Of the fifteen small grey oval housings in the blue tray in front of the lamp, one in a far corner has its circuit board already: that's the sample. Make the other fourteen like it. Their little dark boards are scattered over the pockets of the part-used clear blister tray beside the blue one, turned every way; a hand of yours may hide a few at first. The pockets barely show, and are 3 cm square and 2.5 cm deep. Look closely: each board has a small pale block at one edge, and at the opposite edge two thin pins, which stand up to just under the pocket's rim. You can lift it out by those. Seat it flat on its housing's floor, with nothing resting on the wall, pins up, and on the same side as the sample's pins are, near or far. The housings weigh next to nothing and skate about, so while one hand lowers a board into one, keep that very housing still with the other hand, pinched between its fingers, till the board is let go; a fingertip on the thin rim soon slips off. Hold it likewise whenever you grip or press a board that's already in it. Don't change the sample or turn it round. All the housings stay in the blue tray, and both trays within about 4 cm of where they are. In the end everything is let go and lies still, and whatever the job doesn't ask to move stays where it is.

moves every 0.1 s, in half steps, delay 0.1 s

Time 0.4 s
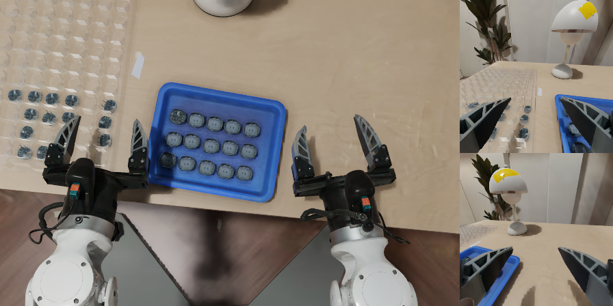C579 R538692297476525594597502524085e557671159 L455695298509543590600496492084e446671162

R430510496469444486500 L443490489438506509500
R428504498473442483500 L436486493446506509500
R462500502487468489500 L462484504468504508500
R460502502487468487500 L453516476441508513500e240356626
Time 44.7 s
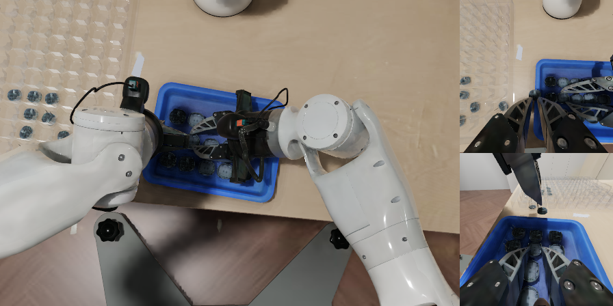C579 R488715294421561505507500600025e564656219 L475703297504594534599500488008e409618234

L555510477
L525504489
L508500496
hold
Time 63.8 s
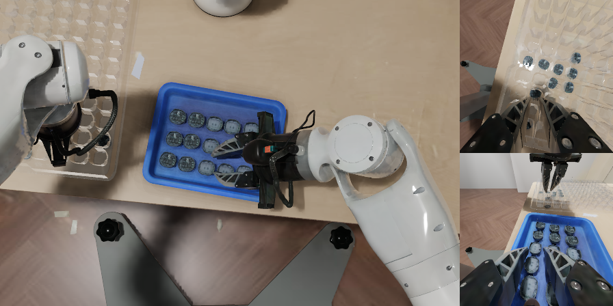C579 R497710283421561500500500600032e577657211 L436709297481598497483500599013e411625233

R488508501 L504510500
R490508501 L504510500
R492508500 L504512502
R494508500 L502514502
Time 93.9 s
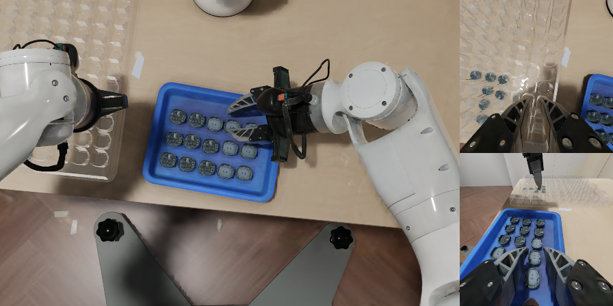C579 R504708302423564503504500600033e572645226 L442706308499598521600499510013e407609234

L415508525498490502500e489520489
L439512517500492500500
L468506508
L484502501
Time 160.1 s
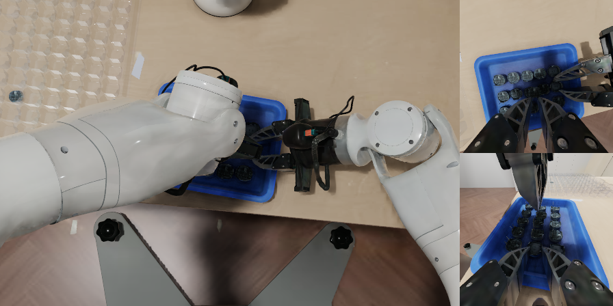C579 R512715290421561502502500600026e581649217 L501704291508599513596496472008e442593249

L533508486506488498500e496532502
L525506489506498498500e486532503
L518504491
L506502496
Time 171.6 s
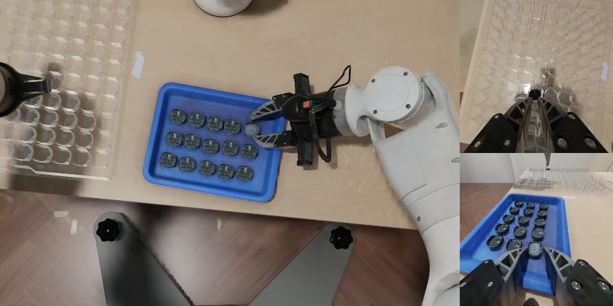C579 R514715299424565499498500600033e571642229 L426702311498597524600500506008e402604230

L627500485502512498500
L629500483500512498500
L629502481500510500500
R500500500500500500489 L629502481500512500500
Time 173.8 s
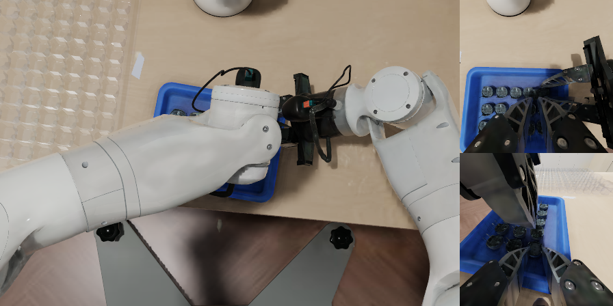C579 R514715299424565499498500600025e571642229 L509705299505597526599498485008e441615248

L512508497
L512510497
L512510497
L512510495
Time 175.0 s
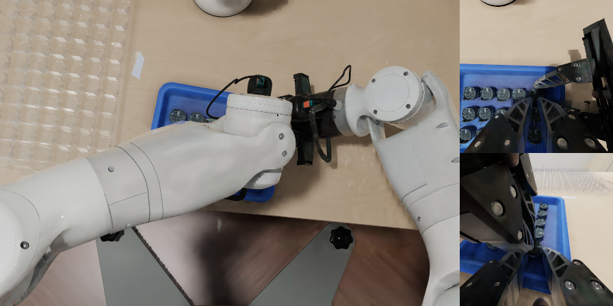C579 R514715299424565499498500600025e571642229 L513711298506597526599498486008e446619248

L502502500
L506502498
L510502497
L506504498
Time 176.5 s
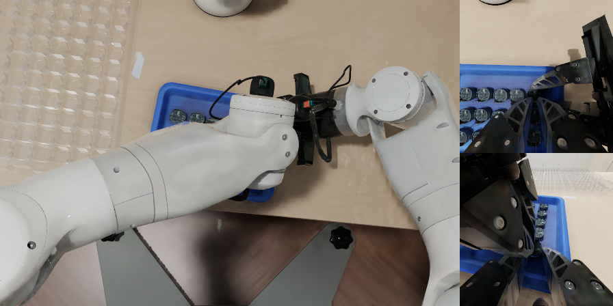C579 R514715299424565499498500600025e571642229 L514711298505597526599498485008e447619248

L500500500500500500506
hold
hold
hold
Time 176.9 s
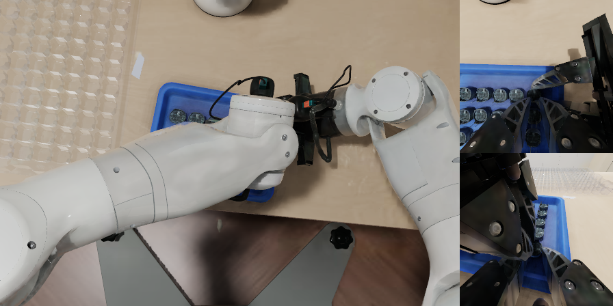C579 R514715299424565499498500600025e571642229 L514712298506597525599498485013e446619248

hold
L500488500
L500478500
L496472504
L488472505
R500500500500500502514 L468470508
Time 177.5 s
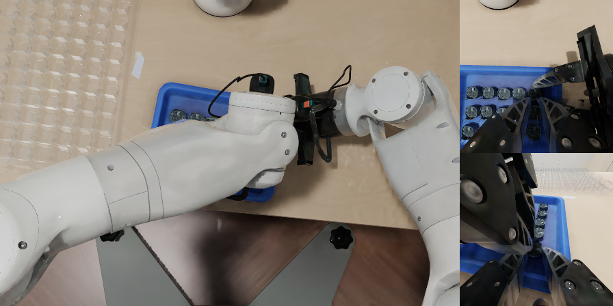C579 R514715299424564499498500600028e571642229 L512707298505597525599498485013e442616248

R500500500500500502507 L452466509
R504490504 L419462516
R506478506 L397458520500500502500
R514466507 L383456524502500502540e408486473
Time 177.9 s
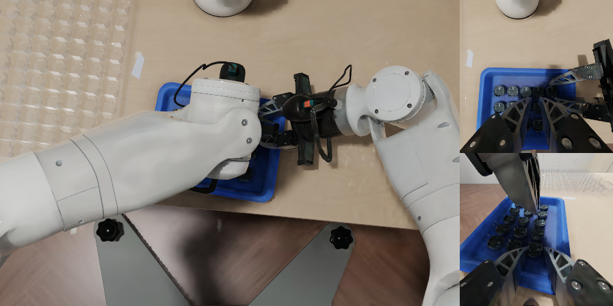C579 R514713300423564498498500600033e573642228 L497700301505597525599499485013e432613246

R518462503 L389458522502500502540e412492467
R522466501 L413474515500498500540
R522472501 L439484511500500500538
R534468500500500500540 L472492505500500500526
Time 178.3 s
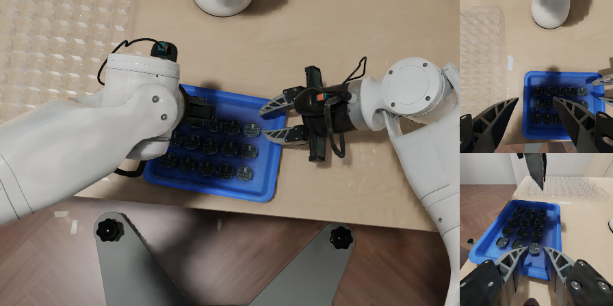C579 R518707300423564498498500600033e578640227 L478695304504597525599500485073e418610242

R546462502500500500540 L492496502502500500510
R552460503502500500538
R550460501502500500519
R538470502500500500507e530476496
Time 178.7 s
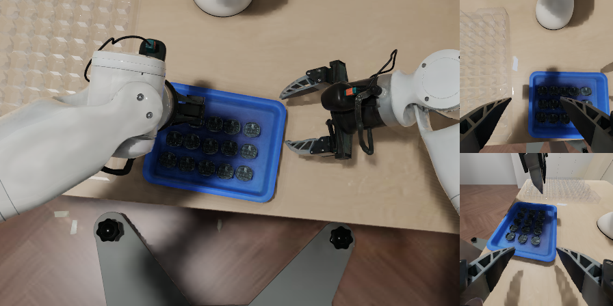C579 R528699299423564498498500600084e584637226 L477694305504597526599500485083e417610241

R528478503e522478499
R518494501
R508498500
hold
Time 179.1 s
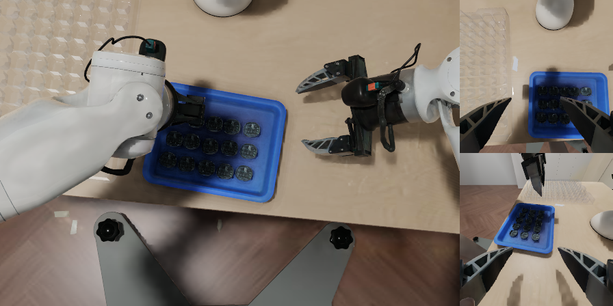C579 R531696300423564498498501600084e587634226 L477694305504597526599500485083e417610241

hold
hold
hold
hold
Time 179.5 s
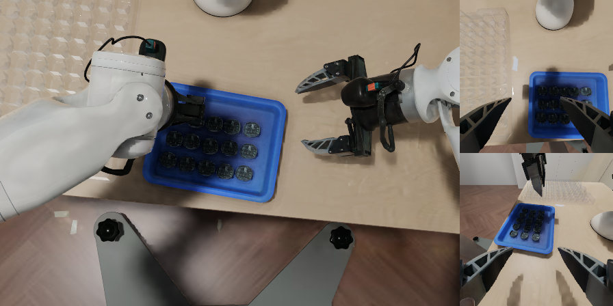C579 R531696300423564498498500600084e587634226 L477694305504597526599500485083e416610241

hold
hold
hold
hold
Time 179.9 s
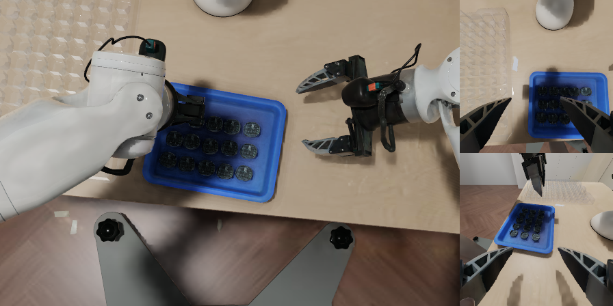C579 R531696300423564498498500600084e587634225 L477694305504597526599500485083e416610241

hold
hold
hold
hold
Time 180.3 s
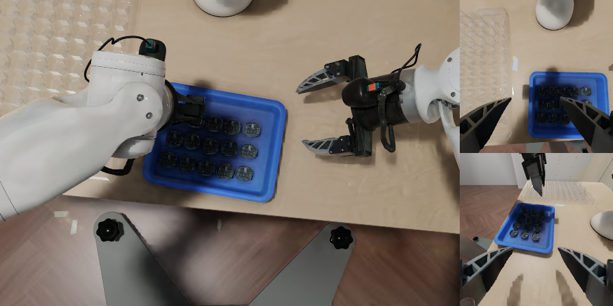C579 R531696300423564498498500600084e587634225 L477694305504597526599500485083e416610241

done
